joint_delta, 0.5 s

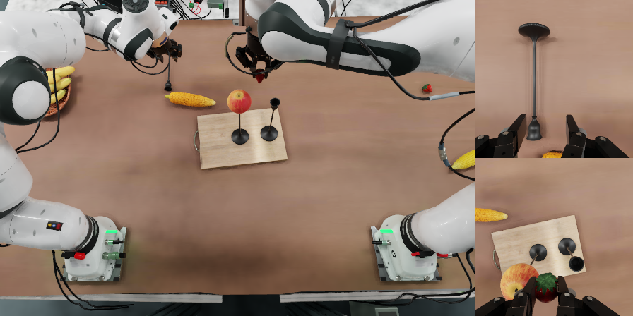R joints 16 15 40 -88 -11 101 62, 408 -36 375, 3 0 -100, -8 -100 0, 28. L joints -9 25 -12 -109 21 149 -38, 657 298 146, 29 0 -96, 2 -100 1, 50. Camera -102 16 1030, 36 2 -93, 0 -100 -2

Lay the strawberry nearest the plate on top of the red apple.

R566573504595469453546472 L504538524514523540496499
